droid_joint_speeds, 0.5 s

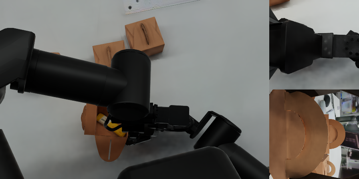R joints 17 -20 33 -103 6 -2 36, 237 72 44, 25 92 -31, 97 -26 1, 93. L joints -98 14 -112 -125 101 69 18, 224 25 137, -1 0 -100, -97 24 0, 68. Camera 148 39 1050, 17 -4 -98, -20 -98 0

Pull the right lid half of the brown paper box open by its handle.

[0.00, 0.00, 0.00, 0.00, 0.00, 0.00, 0.00, 0.17, 0.03, -0.07, 0.00, 0.06, 0.03, -0.01, 0.03, 0.42]
